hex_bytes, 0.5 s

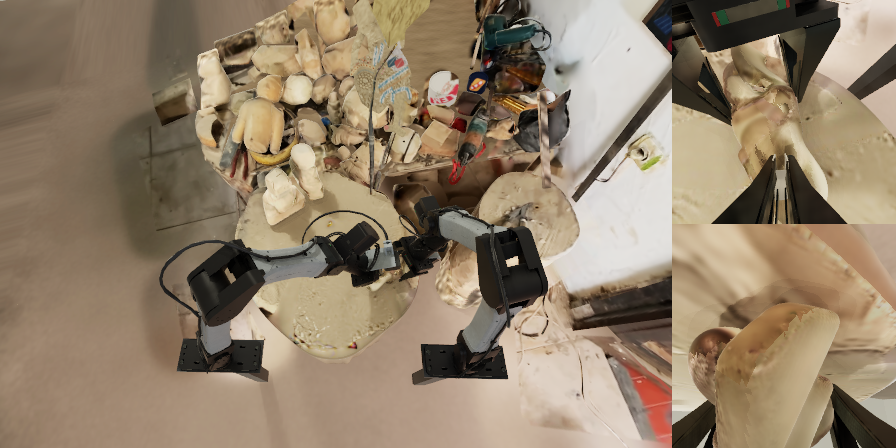R 181 965 362, -49 85 -20, 42 3 -91, 64. L 122 925 337, 62 78 8, 11 1 -99, 8. Camera 995, 1 89 46, 100 -1 0

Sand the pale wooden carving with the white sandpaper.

80080080080080080072FA9A6FE8FC81E83380BFFF
